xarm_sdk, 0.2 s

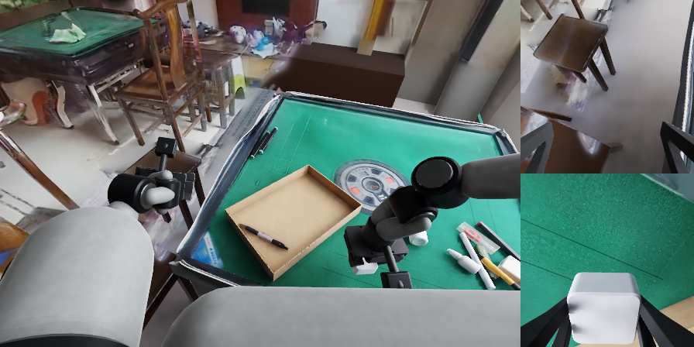R 317 -154 73, -1 1 -100, -10 100 1, 48. L 519 311 104, 74 14 -66, 1 -98 -20, 89. Base. Camera 59 57 605, 70 2 -72, 2 -100 -1
right.set_servo_cartesian([316.5, -154.3, 73.0, 179.5, -0.4, -174.3])
right.set_gripper_position(453)
left.set_servo_cartesian([518.8, 311.2, 104.1, -163.3, -46.8, -11.7])
left.set_gripper_position(843)
base.move(0.0, 0.0, 0.0)

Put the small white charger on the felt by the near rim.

right.set_servo_cartesian([301.4, -141.8, 70.8, 180.3, 0.4, -175.9])
right.set_gripper_position(37)
left.set_servo_cartesian([518.7, 311.0, 104.0, -163.3, -46.8, -11.6])
base.move(-0.2, -0.1, 0.0)
